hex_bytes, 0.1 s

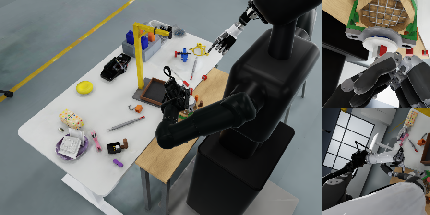R 254 861 1063, -79 4 -61, -21 92 34, 75, tips -14 98 193, -13 194 199, -26 128 150, -48 134 143, -69 139 137. L 138 1012 890, 79 60 14, -28 15 95, 11, tips 57 139 190, 60 173 199, 60 135 146, 80 139 136, 101 145 128. Camera 1143, 0 78 62, 100 0 0

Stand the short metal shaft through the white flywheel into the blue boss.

8008008008008008002EB8008008008008008008008008008008008008008008008047FA7FD88D81E86CFFF800800800800800800800800800800800800800800800
